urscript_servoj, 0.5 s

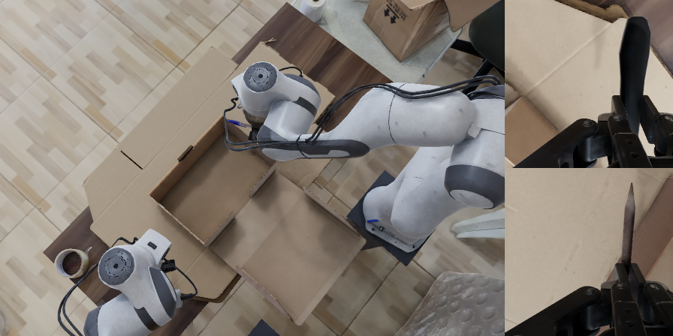R joints 14 -12 1 -143 -3 132 -10, 436 -190 215, 2 -3 -100, -44 90 -3, 7. L joints -35 -26 33 -154 18 129 20, 382 288 204, -1 1 -100, 62 78 1, 18. Camera 180 131 1375, 16 -18 -97, -75 -66 0
servoj([0.2524, -0.2026, 0.0105, -2.4893, -0.0508, 2.3019, -0.1814]) # right
rq_move(235) # right
servoj([-0.6118, -0.4619, 0.5767, -2.6880, 0.3112, 2.2560, 0.3570]) # left
rq_move(203) # left

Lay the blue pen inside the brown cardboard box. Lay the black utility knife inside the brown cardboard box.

servoj([0.3035, -0.0999, 0.1437, -2.3829, 0.0020, 2.2827, 0.3189]) # right
rq_move(255) # right
servoj([-0.6614, -0.3902, 0.5628, -2.6299, 0.2452, 2.2758, 0.3090]) # left
rq_move(255) # left
